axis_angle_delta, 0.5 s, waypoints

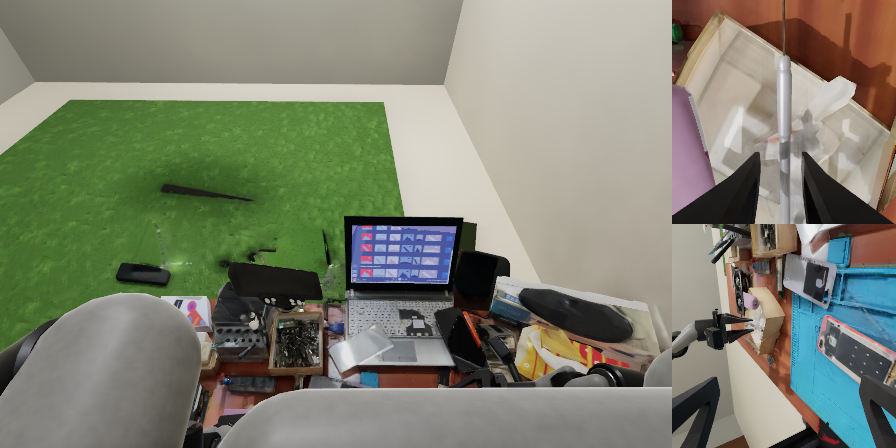R 261 -174 182, 14 86 -50, 0 -50 -87, 89. L 195 232 70, 1 -19 -98, -100 -3 0, 26. Base. Camera 64 60 863, 70 0 -72, 0 -100 0

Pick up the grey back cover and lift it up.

right position: 0.0 0.0 0.0; rotation: -0.78 0.32 0.54 0.1; gripper: 9.0
left position: 1.3 -1.2 4.6; rotation: 0.73 0.16 -0.67 2.2; gripper: 6.0
base: 0.0 0.0 0.0
